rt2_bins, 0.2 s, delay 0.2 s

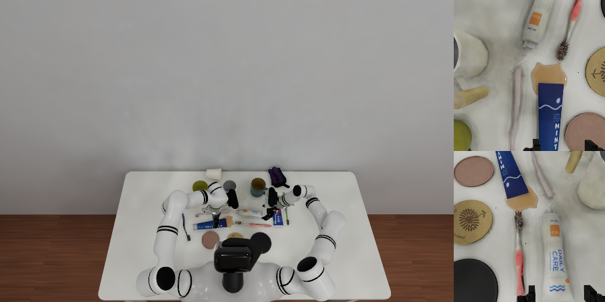R 404 -189 75, 9 40 -91, 99 -16 3, 62. L 358 81 109, 6 16 -99, -99 -15 -8, 62. Camera -162 41 1469, 57 -2 -82, -3 -100 1

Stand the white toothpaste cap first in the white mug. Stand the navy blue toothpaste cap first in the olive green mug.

0 130 134 119 128 128 128 0 129 126 114 127 128 128 0
